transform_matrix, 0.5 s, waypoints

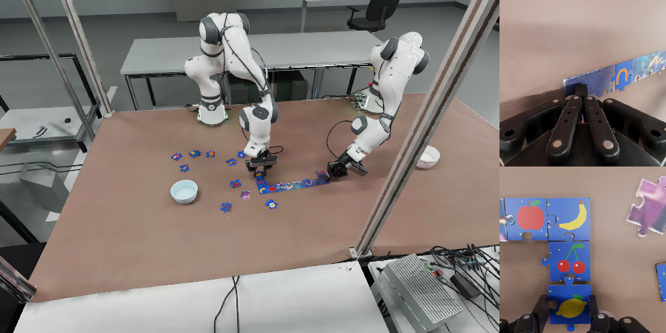R 520 -316 22, 0 0 -100, 9 -100 0, 45. L 588 7 16, 1 -57 -82, 1 -82 57, 0. Camera 1492 -486 987, -73 9 -68, 12 99 0
right matrix: 0.996 0.090 0.001 0.520 0.090 -0.996 0.003 -0.316 0.001 -0.003 -1.000 0.022; gripper: 0.045
left matrix: 1.000 0.012 0.011 0.588 0.016 -0.823 -0.567 0.007 0.002 0.568 -0.823 0.016; gripper: 0.000

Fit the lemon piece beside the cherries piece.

right matrix: 0.996 0.089 0.000 0.518 0.089 -0.996 0.003 -0.316 0.000 -0.003 -1.000 0.015; gripper: 0.004
left matrix: 1.000 0.014 0.009 0.588 0.016 -0.823 -0.567 0.006 -0.001 0.567 -0.823 0.011
